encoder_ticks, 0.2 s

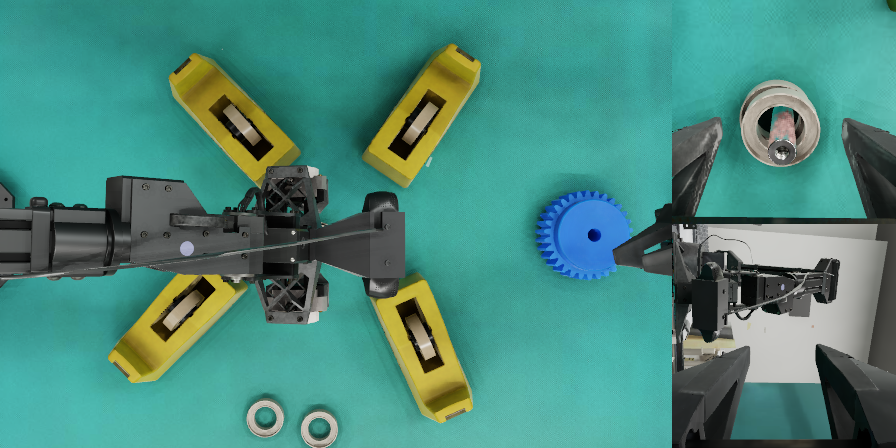R joints -39 -48 86 -60 -67 -53, -14 -226 234, -25 96 12, -7 -14 99, 37. L joints -1 17 21 0 38 -2, -6 39 28, 0 -24 -97, -100 -1 0, 65. Camera -1 13 722, 2 0 -100, 1 -100 0
1609,1503,3022,1368,1286,1450,37,2034,2241,2288,2049,2475,2028,65

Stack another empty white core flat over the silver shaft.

1603,1521,3020,1365,1285,1452,37,2034,2239,2285,2049,2477,2028,65
